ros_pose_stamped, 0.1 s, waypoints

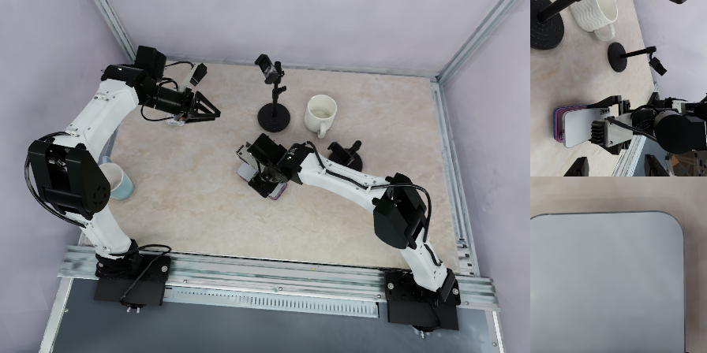R 286 60 42, 18 31 -94, 86 -52 -1, 71. L 383 199 224, 3 -88 -47, -29 -46 84, 40. Camera -39 38 883, 36 2 -93, 7 -100 1
right_pose: {position: {x: 0.2862, y: 0.0597, z: 0.0417}, orientation: {x: -0.857, y: -0.483, z: -0.156, w: 0.091}}
right_gripper: {position: 0.0712}
left_pose: {position: {x: 0.3825, y: 0.1991, z: 0.2240}, orientation: {x: 0.849, y: -0.119, z: 0.087, w: 0.508}}
left_gripper: {position: 0.0401}

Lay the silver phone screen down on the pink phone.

right_pose: {position: {x: 0.2880, y: 0.0537, z: 0.0302}, orientation: {x: -0.864, y: -0.474, z: -0.149, w: 0.080}}
right_gripper: {position: 0.0307}
left_pose: {position: {x: 0.3973, y: 0.2080, z: 0.2177}, orientation: {x: 0.866, y: -0.113, z: 0.106, w: 0.474}}
left_gripper: {position: 0.0396}
